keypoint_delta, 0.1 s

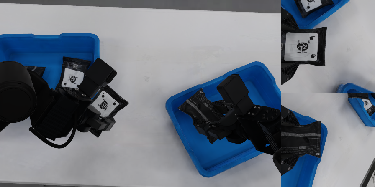R 167 795 275, -39 81 44, 74 0 67, 55. L -108 798 281, 21 92 33, 78 4 -63, 67. Camera 908, 0 92 39, 100 0 0

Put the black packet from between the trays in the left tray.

R500499501529498529468498475 L497496504467498527531501476
